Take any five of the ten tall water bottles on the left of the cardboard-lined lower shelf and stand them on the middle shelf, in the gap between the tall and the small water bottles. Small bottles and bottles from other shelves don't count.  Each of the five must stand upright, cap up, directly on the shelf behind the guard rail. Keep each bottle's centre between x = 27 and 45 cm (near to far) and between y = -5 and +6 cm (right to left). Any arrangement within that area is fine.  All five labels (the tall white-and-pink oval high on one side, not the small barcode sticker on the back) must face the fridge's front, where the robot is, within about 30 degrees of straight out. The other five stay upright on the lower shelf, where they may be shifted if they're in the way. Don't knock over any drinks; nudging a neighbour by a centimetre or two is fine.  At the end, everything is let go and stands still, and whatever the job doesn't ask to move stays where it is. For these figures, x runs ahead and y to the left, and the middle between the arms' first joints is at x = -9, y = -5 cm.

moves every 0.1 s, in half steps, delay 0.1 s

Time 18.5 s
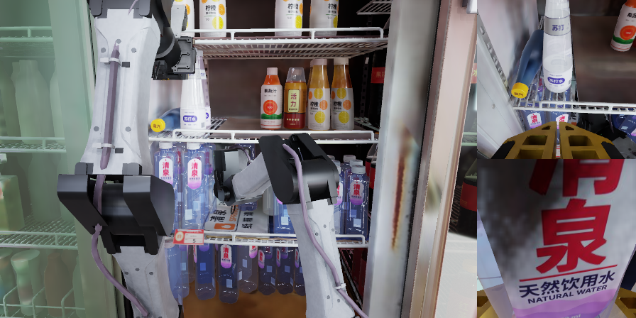C514 R502576491529514595596494472056 L467502411503534594600499497000

R470466503505486516490
R469474501505486514490
R468482499506484512490
R467488500504484511490
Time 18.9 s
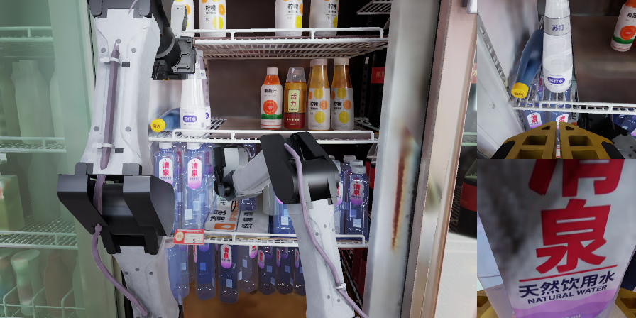C514 R502577491529516595596495472056 L467502411503534594600499497000

R467488497504484511490
R468494499503486510490
R470500497501486508490
R470506497501486508490
R471512495500488507490
R471512495500488507490
R471512495500488507490
R472512497500488507490
R472512497500488507490
R477512498500488507490
R477512498500488507490
R477512498500488507490
R477512498500488507490
R477512498500488507490
R477512498498488506490
R478510499498490503490
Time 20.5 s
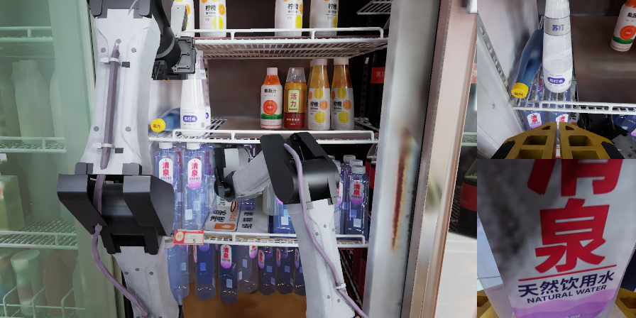C514 R502577491528515595596497472056 L467502411503534594600499497000

R478510499498490503490
R480510497498490503490
R490510500498490503515
R499510502497490500515
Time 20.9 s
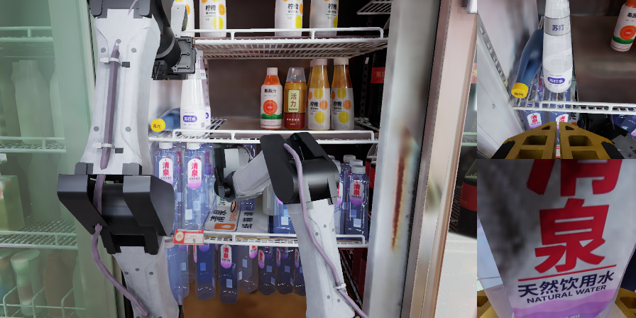C514 R502577491527515595596498473058 L467502411503534594600499497000

R495506484497490500511
R494496465
R494486448
R493470440
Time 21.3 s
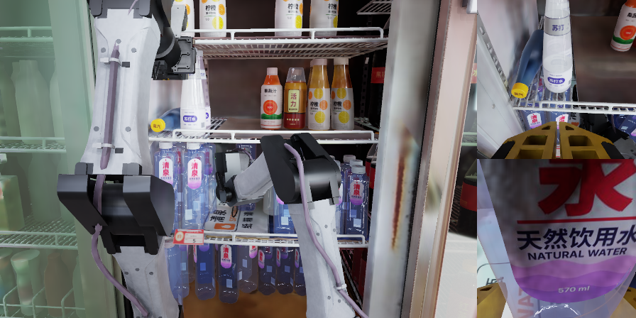C514 R500582487521520596598497479070 L467502411503534594600499497000

R492462424507502500500
R495458411509504502500
R501456428509506502500
R513458430512510501500
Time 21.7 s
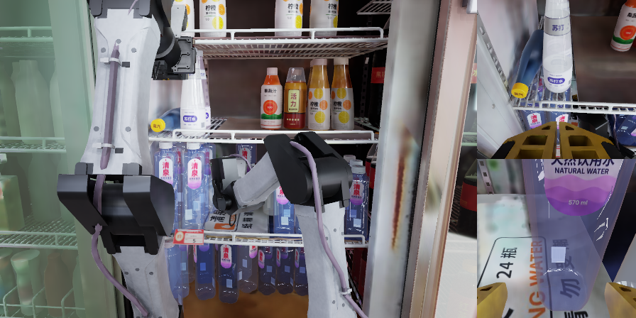C514 R496583476516521597599497484070 L467502411503534594600499497000

R519466422510510500500
R519470429508510499500
R515468426510508500500
R518472420512508501500
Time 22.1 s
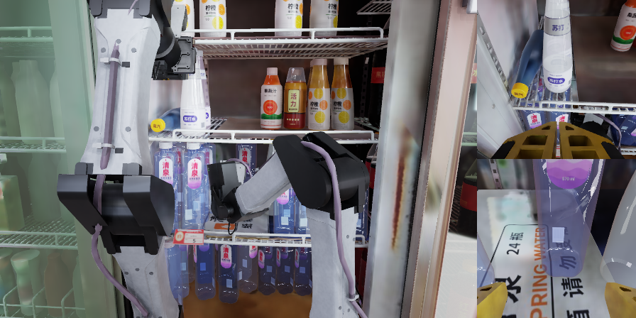C514 R496583466514520597599498486070 L467502411503534594600499497000

R517474428510508500500
R517478428510508500500
R518482420510508500500
R519484429510508500500
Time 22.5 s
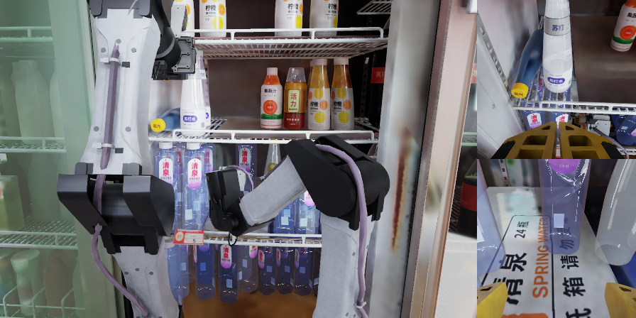C514 R495585454510519598599498490070 L467502411503534594600499497000

R519488429510508500500
R518496426510506500500
R516502419510504500500
R518510423510504500500
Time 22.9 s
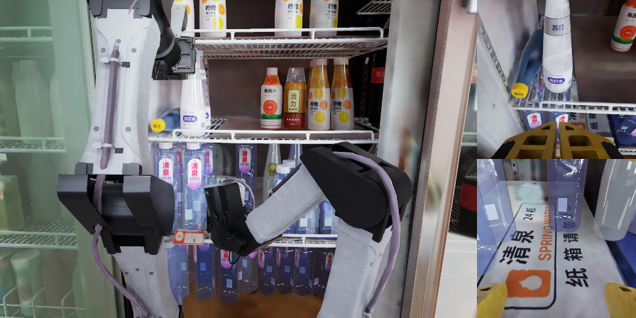C514 R494588442505517598600499495070 L467502411503534594600499497000

R517520428507504500500
R518516446506508499500
R514524458506508499500
R511534466504508501500
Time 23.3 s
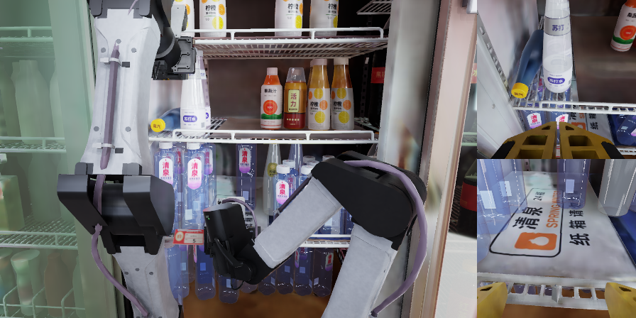C514 R493594432500516599600500500070 L467502411503534594600499497000

R506560475498506496500
R504574488495504494500
R504564495496506495500
R500564503496502495500
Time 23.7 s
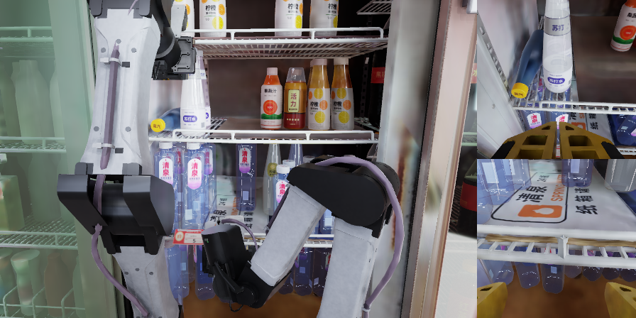C514 R492606429498519598600499502070 L467502411503534594600499497000

R496566512495500496500
R495576516492498494500
R500550513495502494500
R503544522496502495500
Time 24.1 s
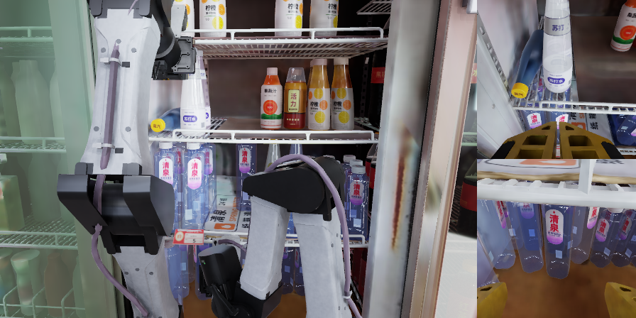C514 R490620430494524597600497506070 L467502411503534594600499497000

R500544533498502499500
R499562542497500498500
R495536534
R495530544501500498500
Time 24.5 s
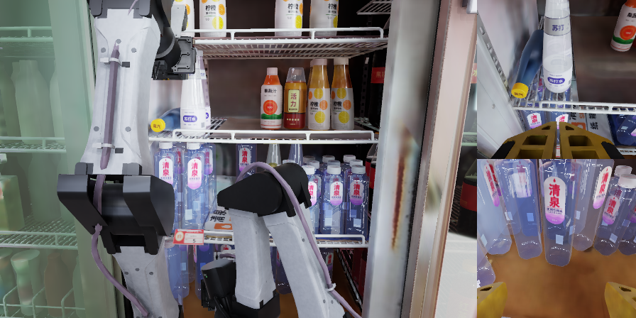C514 R489631434492528596600499509070 L467502411503534594600499497000

R495530556503498500500
R498536559
R499536564502496494500
R497526570504494495500
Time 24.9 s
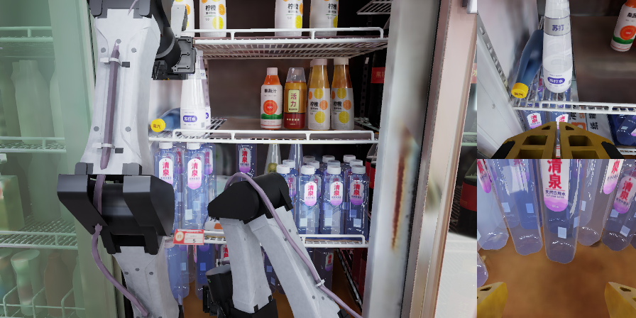C514 R489638440490530595599501510070 L467502411503534594600499497000

R499520572506494495500
R498506549506496495500
R497502543506496495500
R502498544506498495500
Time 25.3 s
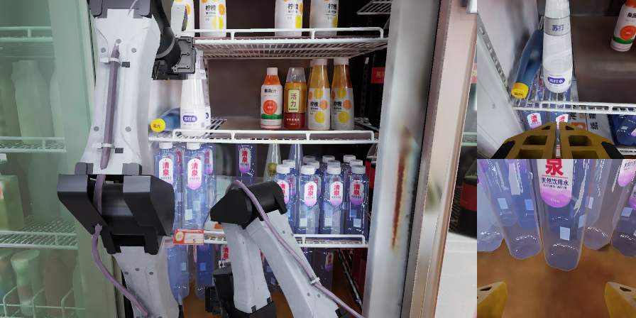C514 R489643448486530594599501515070 L467502411503534594600499497000

R507498548509500494500
R506496542509500494500
R505496536508500493500
R504492531506502495500
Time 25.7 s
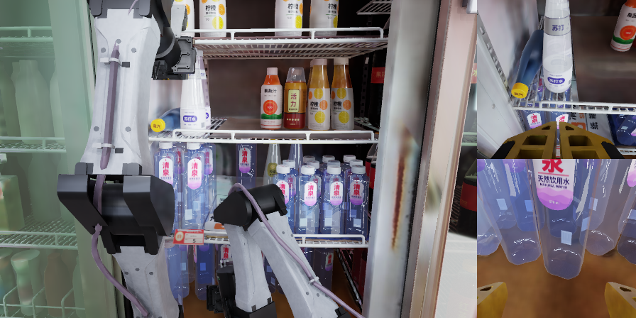C514 R489645452484530594599502517070 L467502411503534594600499497000

R505490529506504495500
R507492530506504495500
R510496533508504493500
R513498532506504492500
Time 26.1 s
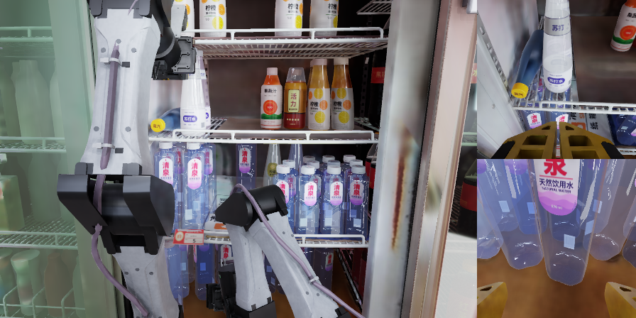C514 R489646455482529594598502518070 L467502411503534594600499497000

R511494528506504492500
R508488523508506493500
R508488519508506493500
R510488517506506495500
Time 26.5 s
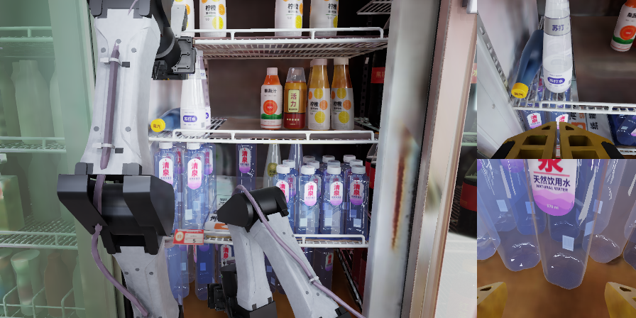C514 R489646456481529594598502519070 L467502411503534594600499497000

R510488517506506495500
R510486517506506495500
R511488518506508495500
R511486518508508493500
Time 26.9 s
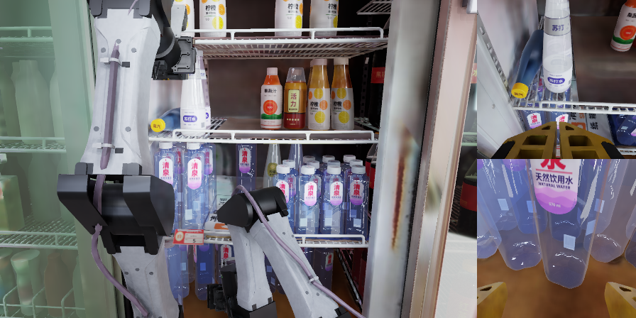C514 R489647456481529594598502520070 L467502411503534594600499497000

R511486518508508493500
R511486518508508493500
R511486518506508495500
R511486518506508495500
R511488516506508495500
R510490513506508495500
R510490513505508496500
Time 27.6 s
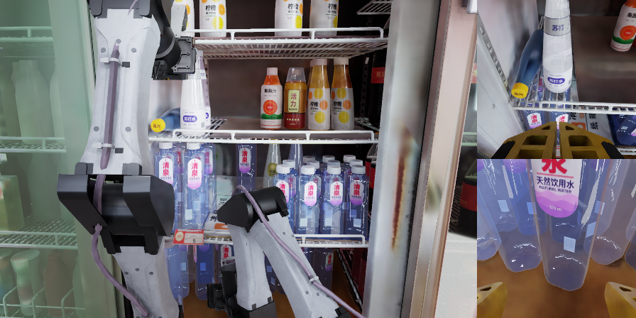C514 R488646456481529594598501520070 L467502411503534594600499497000

R510490513505508496500
R510490513505508496500
R510490513505508496500
R510490513505508496500
R510490513505508496500
R512492511504506495500
R511494508502506497500
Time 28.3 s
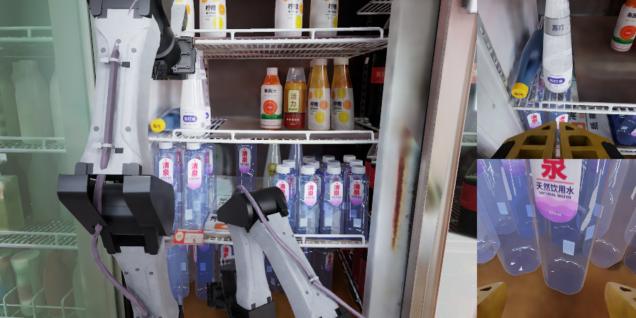C514 R489645457482528594598500519070 L467502411503534594600499497000

R508496506
R503496502
R503496502
R503498502
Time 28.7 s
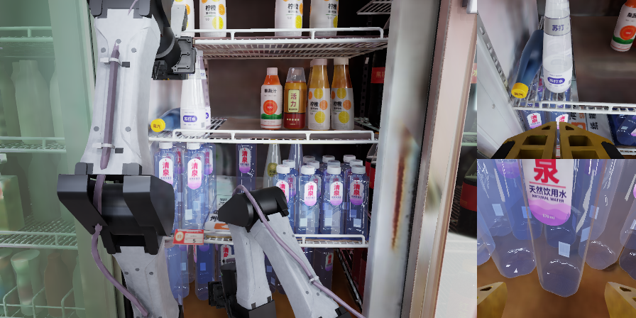C514 R490645458483527595598500517070 L467502411503534594600499497000

R502496521503502500500
R501496538506502499500
R499498554510500500500
R497506550508498499500
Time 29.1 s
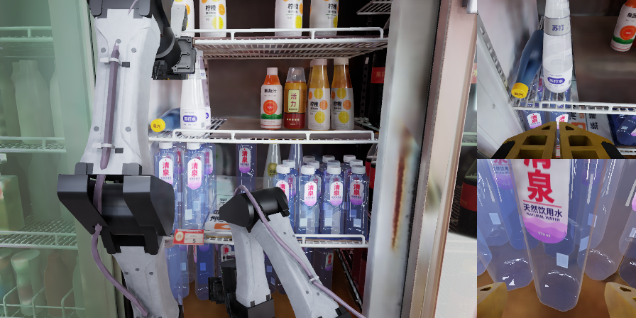C514 R490644464486523596599500515070 L467502411503534594600499497000

R493508535506496499500
R488502529506494499500
R485500526504494501500
R487500528504494501500
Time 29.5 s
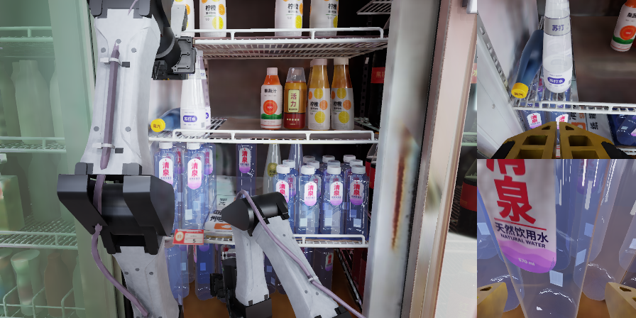C514 R490644470486519597599499514070 L467502411503534594600499497000

R490502523
R490506517
R491508516
R491508516501496498500
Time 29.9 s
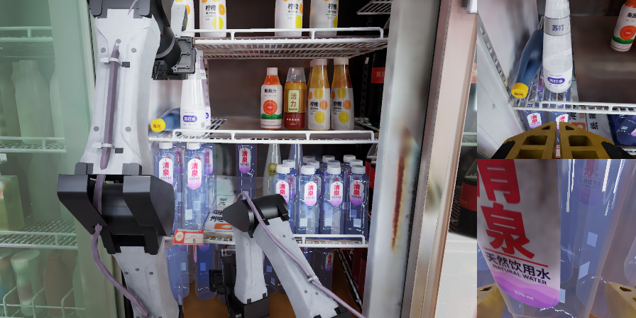C514 R489644474486517597599500515070 L467502411503534594600499497000

R492506517
R492508511
R492504507
R493506502
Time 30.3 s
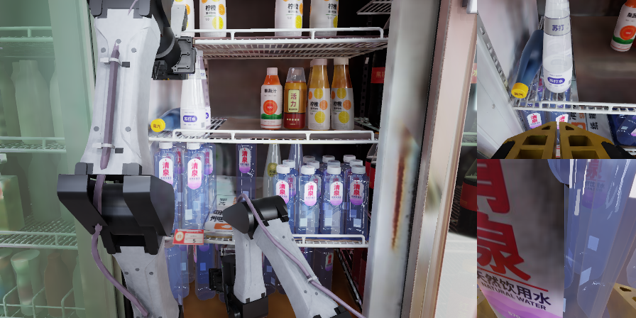C514 R488644476486516598599499514070 L467502411503534594600499497000

R493506502
R493506502
R493506502
R493506502
R494506501
R494506501
R496506499
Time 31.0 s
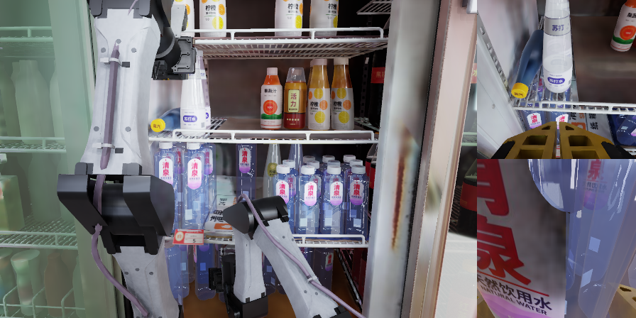C514 R488644476485516598599499515070 L467502411503534594600499497000

R496506499
R497506498
R497506498
R498504499
R498504499
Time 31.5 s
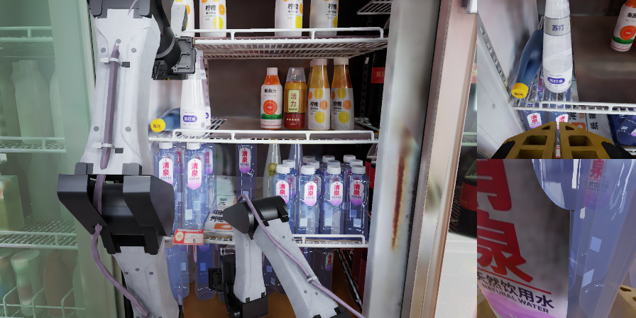C514 R488645476484517597599499516070 L467502411503534594600499497000

R498504499
R498504499
R498504499
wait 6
R500498500500500500460
R500498500500500500460
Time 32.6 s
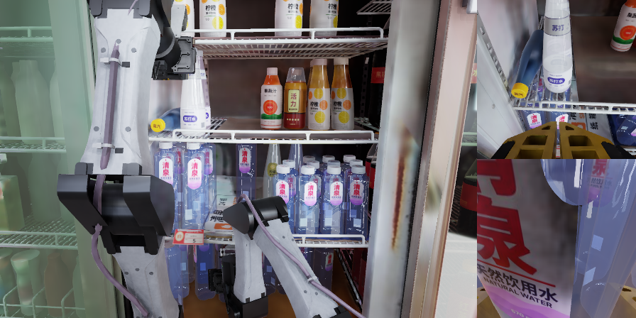C514 R488645476484517597599499516061 L467502411503534594600499497000

R498480506505500504470
R498462513508500509472
R495442516513502510472
R494424521518502513472
R491414516520500510490
R489404512520500507490
R486406499519500502490
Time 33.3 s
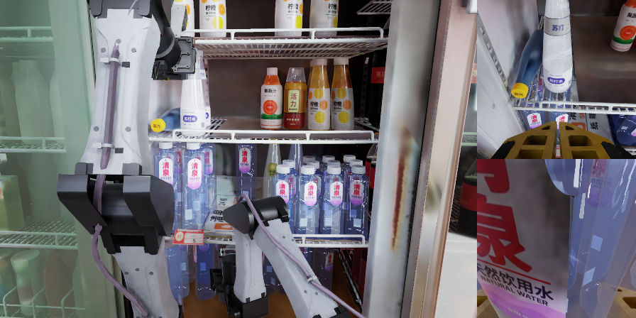C514 R488645476484517597599498516059 L467502411503534594600499497000

R482406487518498493490
R479408472518498486490
R473408462517498480490
R469410454517496478490
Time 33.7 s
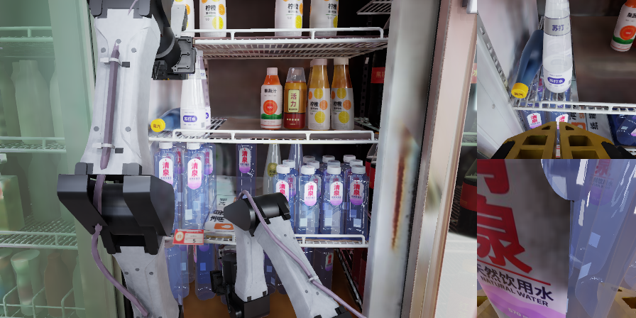C514 R488644471483521596597489519059 L467502411503534594600499497000

R471410453516496475490
R472410451518498473490
R471408448516498472490
R475406446518498473490
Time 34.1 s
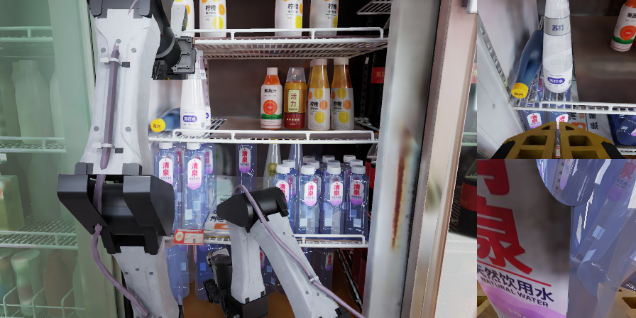C514 R484644461482528594592470527059 L467502411503534594600499497000

R480404447519500474490
R482404441522500474490
R481402436522500474490
R483408430521500478490
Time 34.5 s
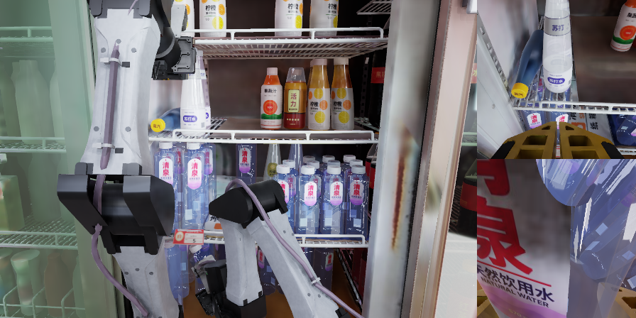C514 R481642448481534592581452534059 L467502411503534594600499497000

R486412429522502484490
R491418448522506494490
R496418449523508500490
R498414446522508504490
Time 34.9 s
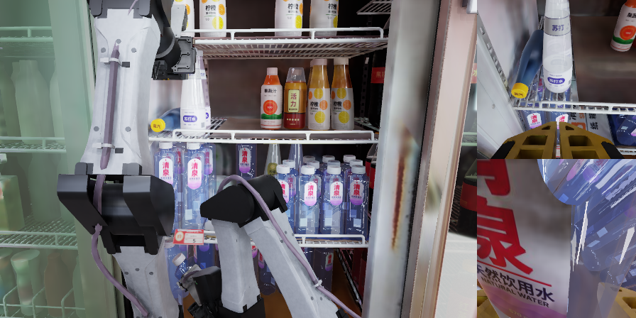C514 R479640436479535591571441538059 L467502411503534594600499497000

R497396440524508511490
R495380444527506521490
R497356448531508529490
R501342448532508534490
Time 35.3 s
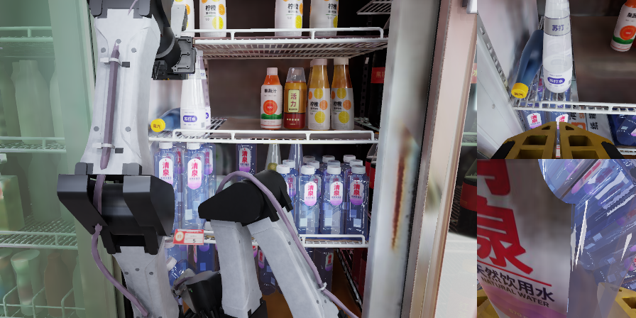C514 R477632425475530592568438539059 L467502411503534594600499497000

R508326453534508541490
R513320457533508545490
R519322464533508545490
R524324468533508545490
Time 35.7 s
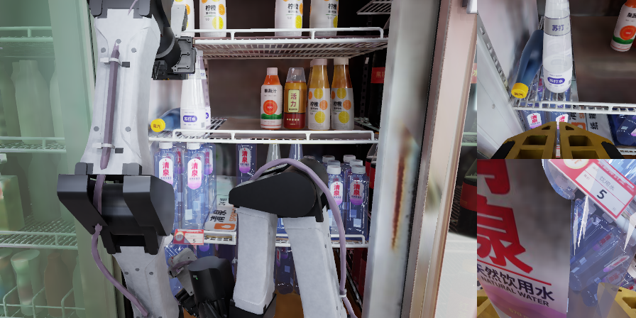C514 R475609418469512594577445532059 L467502411503534594600499497000

R531326473532506544490
R534326475532504544490
R536328485533502543490
R534334491533500540490
